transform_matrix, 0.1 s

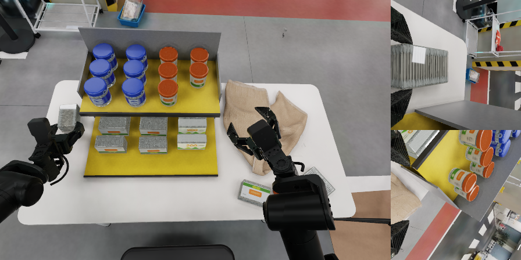R 516 -197 237, 88 22 -41, 40 -82 41, 84. L 582 431 37, 85 12 -51, 14 -99 -1, 69. Camera 149 -2 866, 44 -6 -89, -2 -100 6
right matrix: 0.246 0.402 0.882 0.516 0.530 -0.818 0.225 -0.197 0.812 0.412 -0.414 0.237; gripper: 0.084
left matrix: 0.507 0.138 0.851 0.582 0.062 -0.990 0.124 0.431 0.860 -0.010 -0.511 0.037; gripper: 0.069

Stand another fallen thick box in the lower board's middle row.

left matrix: 0.499 0.129 0.857 0.579 0.120 -0.990 0.079 0.430 0.858 0.063 -0.509 0.083; gripper: 0.027
